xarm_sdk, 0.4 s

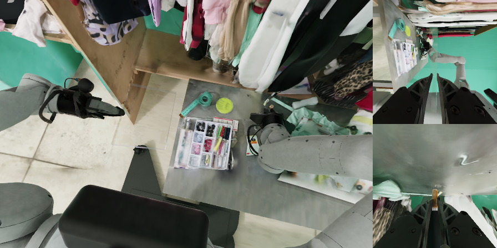R 486 -272 24, 79 -7 -61, 9 100 0, 11. L 291 194 201, 3 -100 -7, 0 -7 100, 15. Camera 105 -40 767, 32 7 -94, 23 -97 0
right.set_servo_cartesian([485.9, -272.2, 24.2, -179.7, 52.8, 175.2])
right.set_gripper_position(119)
left.set_servo_cartesian([290.7, 193.6, 200.9, 93.9, 0.0, 1.8])
left.set_gripper_position(150)

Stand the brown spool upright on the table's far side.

right.set_servo_cartesian([486.4, -271.3, 19.9, -179.9, 52.9, 175.2])
right.set_gripper_position(75)
left.set_servo_cartesian([290.6, 193.4, 200.8, 94.0, 0.0, 1.8])
left.set_gripper_position(0)
